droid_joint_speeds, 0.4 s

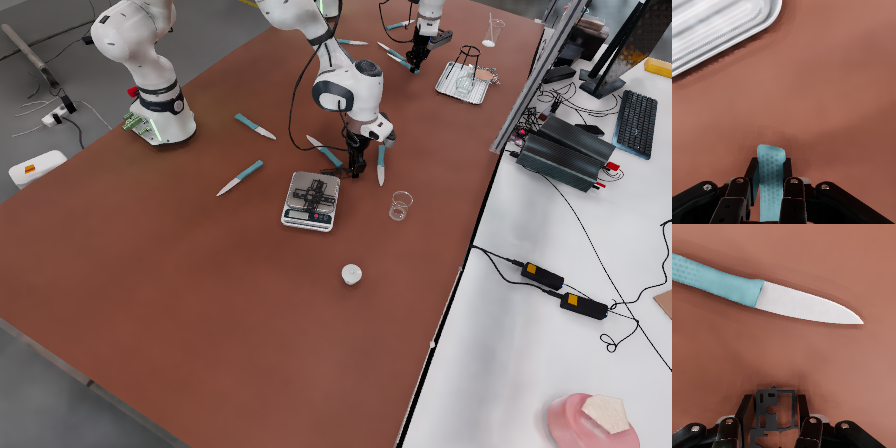R joints 11 35 3 -113 -3 150 -23, 593 -372 15, 2 1 -100, 63 -78 1, 41. L joints -18 33 -8 -112 11 145 -9, 562 280 34, 2 2 -100, -39 -92 -3, 23. Camera 866 -1163 848, -21 55 -81, 88 46 8

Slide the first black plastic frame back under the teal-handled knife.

[0.01, -0.17, 0.10, -0.01, -0.04, -0.17, -0.28, 1.00, -0.04, -0.06, 0.04, -0.07, -0.06, 0.01, -0.52, 1.00]
